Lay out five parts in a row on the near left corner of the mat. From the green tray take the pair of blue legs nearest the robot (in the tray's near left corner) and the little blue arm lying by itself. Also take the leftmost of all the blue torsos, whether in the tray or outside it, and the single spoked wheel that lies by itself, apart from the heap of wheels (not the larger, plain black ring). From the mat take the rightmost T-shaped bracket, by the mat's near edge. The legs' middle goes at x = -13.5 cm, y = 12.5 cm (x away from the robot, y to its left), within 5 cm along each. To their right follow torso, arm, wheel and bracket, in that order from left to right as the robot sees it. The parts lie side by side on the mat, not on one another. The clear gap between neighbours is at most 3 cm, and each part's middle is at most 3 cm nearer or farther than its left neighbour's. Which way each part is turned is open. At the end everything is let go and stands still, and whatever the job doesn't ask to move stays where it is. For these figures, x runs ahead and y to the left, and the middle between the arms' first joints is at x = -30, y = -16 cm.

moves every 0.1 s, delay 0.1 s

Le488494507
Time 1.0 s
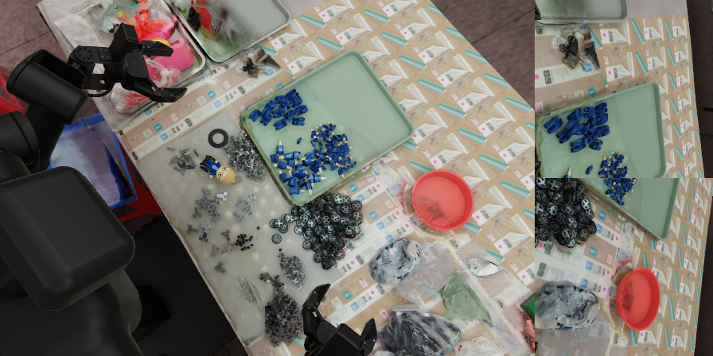C575 R548723244550560563578500438108e447708174 L452720377577558528535500406108e356709304

Le477487514
L496501502e472483516
L496501503e473481516
L496501503e474480516
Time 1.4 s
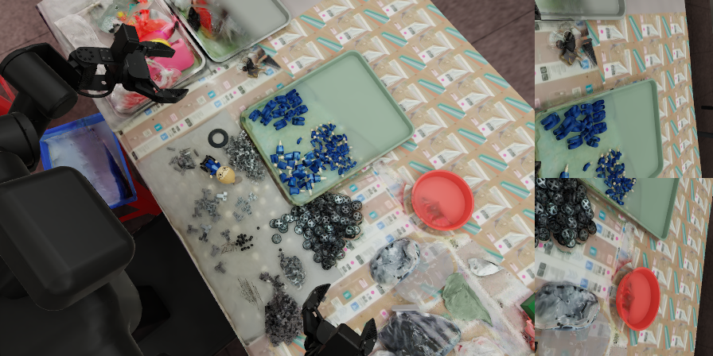C575 R548723244550560563578500438108e447708174 L453719377577557528534499406108e349704308

L496501503e475478516
L494501506e472473518
L493501508502499502500e471470520
L494500508502498502500e472467522
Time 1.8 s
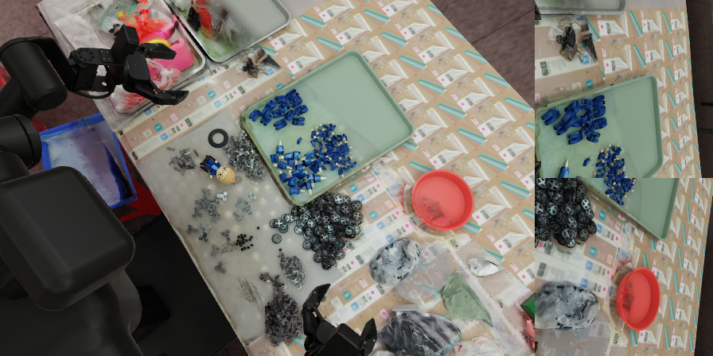C575 R548723244550560563578500438108e447708174 L453720376578557526533499406108e340697314

L496500506e473464523
L498500503e475462523
L499500502e477461523
Le479459524
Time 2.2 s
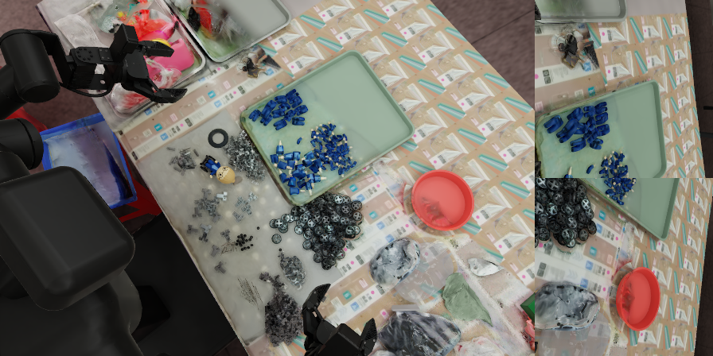C575 R548723244550560563578500438108e447708174 L452720377577557528534501406108e333686320

Le481458524
Le484457524
Le487457524
Le490456524
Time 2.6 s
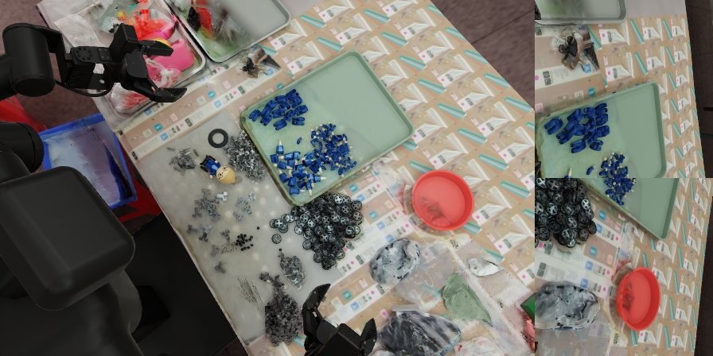C575 R548723244550560563578500438108e447708174 L452720378577557528534501406108e328674327

Le493455525
Le496458524
L501501499
L502500499
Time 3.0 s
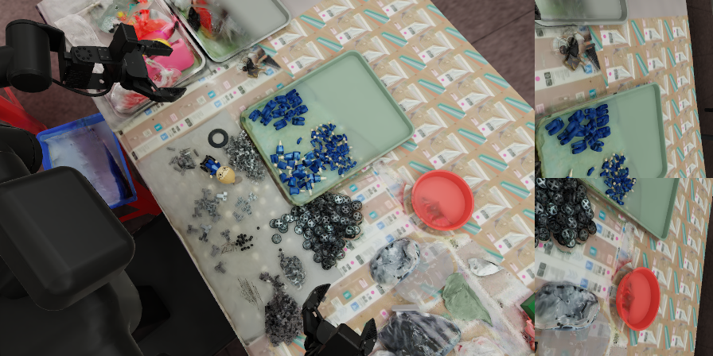C575 R548723244550560563578500438108e447708174 L452720377576558528534501406108e326664332

L503498499
L503498500
hold
hold
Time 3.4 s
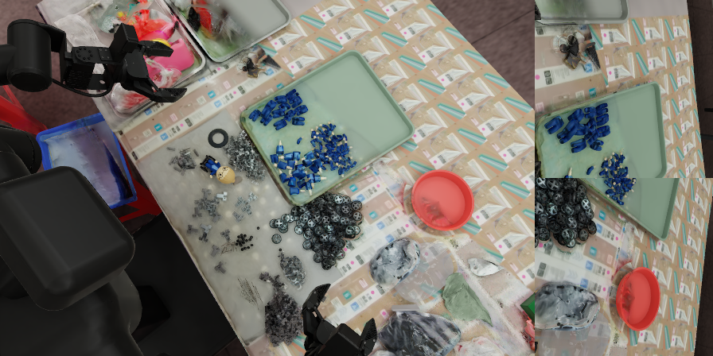C575 R548723244550560563578500438108e447708174 L452720377577558528535500406108e326661334

hold
hold
hold
hold
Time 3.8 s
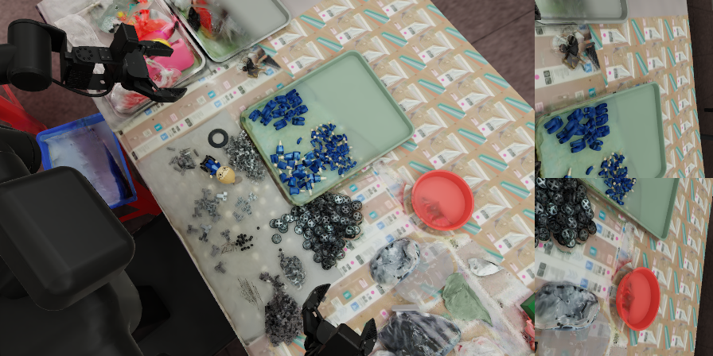C575 R548723244550560563578500438108e447708174 L452720377577558528535500406108e327660337

hold
L505504499501502503484
L509508498503504507484
L520515496506508515471
L529522494508511522478
L538525493509516525471
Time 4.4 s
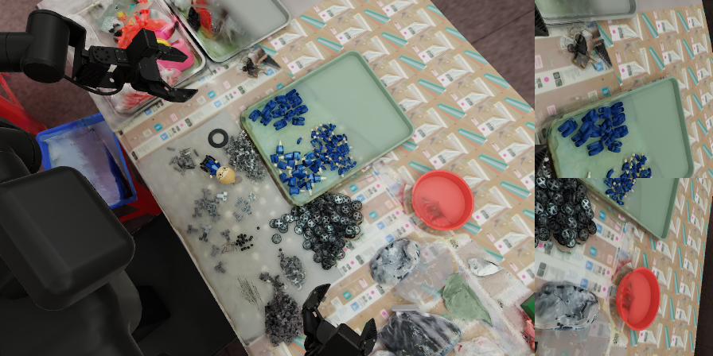C575 R548723244550560563578500438108e447708174 L460726376566570527525513404080e343652352

L539530494509518528479
L540535496509520530471
L542539495507523531479
L541543495505523530487
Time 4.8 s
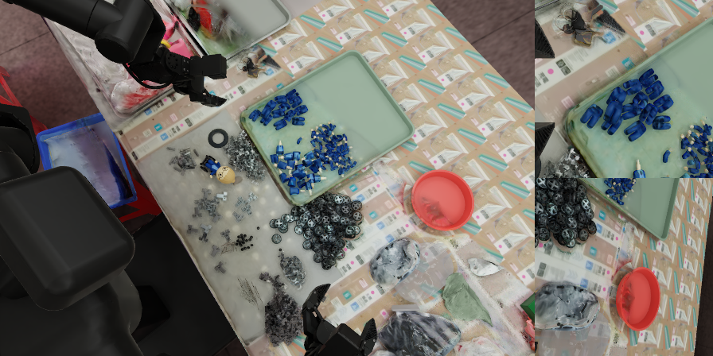C575 R548723244550560563578500438108e447708174 L476740373538591519488525404048e387635372

L541544496503522528495
L531543497501517522500
L523539499501512516500
L509530501501506509500
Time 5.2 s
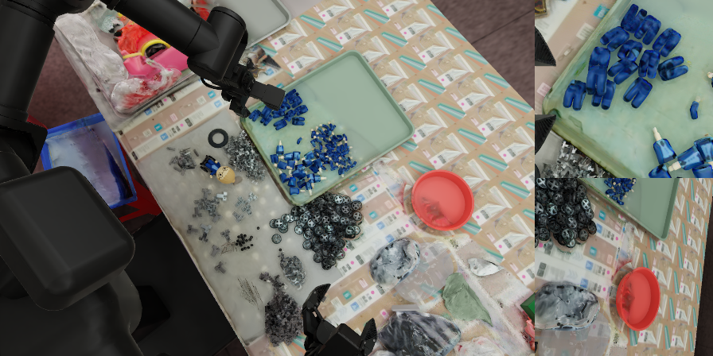C575 R548723244550560563578500438108e447708174 L490757371511598514456517412044e425633366

L502521501501503504500
L498511502
L499504501
L499501501
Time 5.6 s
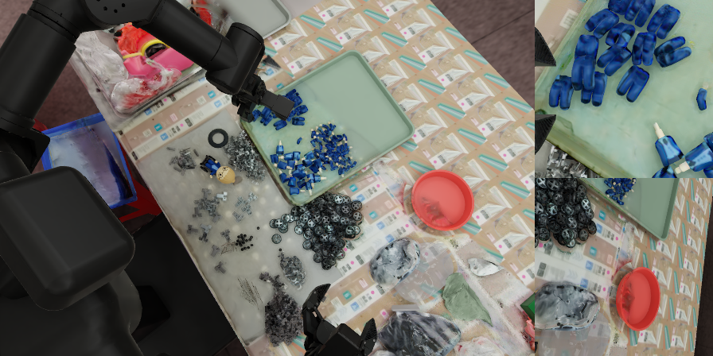C575 R548723244550560563578500438108e447708174 L491762371508599514453517413044e433638362

L498501501
L498501501
hold
hold
hold
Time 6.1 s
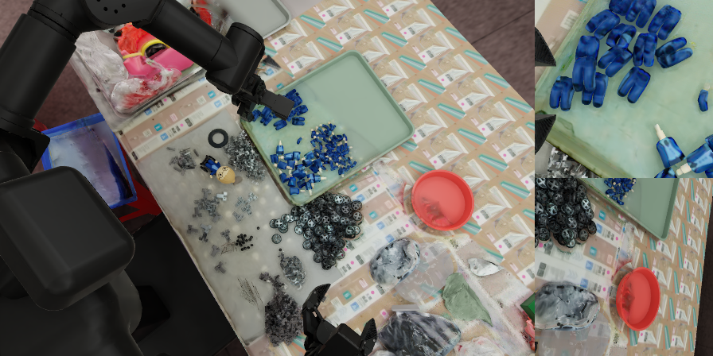C575 R548723244550560563578500438108e447708174 L491762371508599514453517413044e433638362

hold
L501501502503500498462
L502502504506499497462
L503504505510499495473
L505505508513500493491
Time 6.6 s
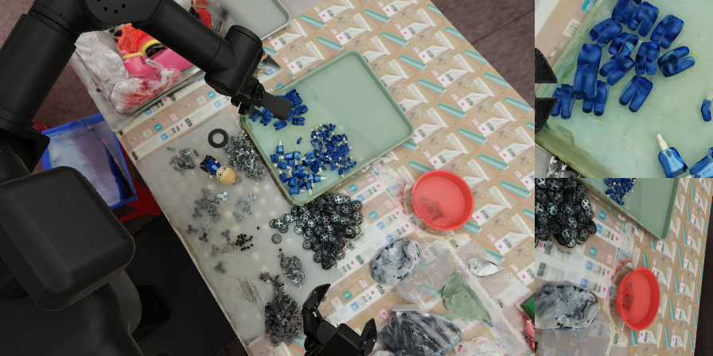C575 R548723244550560563578500438108e447708174 L492763375513596525455528415005e432639363

L504507505513500493500
L504507505512500493500
L504507504511500494500
L503507504511500494500
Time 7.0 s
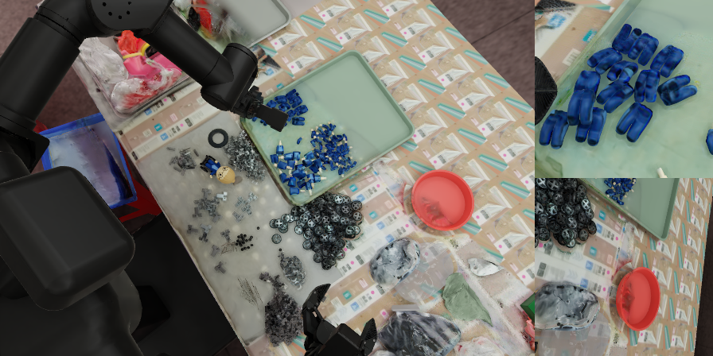C575 R548723244550560563578500438108e447708174 L494765379523587543459549423001e432644362

L504508503510500494500
L503508502508500495500
L502511501505500497500
L501514500
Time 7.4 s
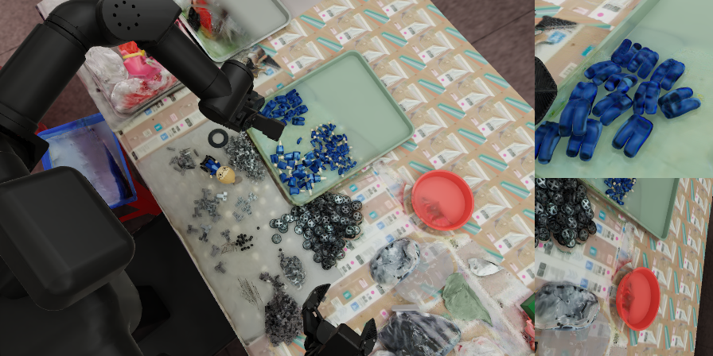C575 R548723244550560563578500438108e447708174 L496768380529580553463561430001e433650362

L500512499
L498509499501499500500
L498505499
L497503500500498501500
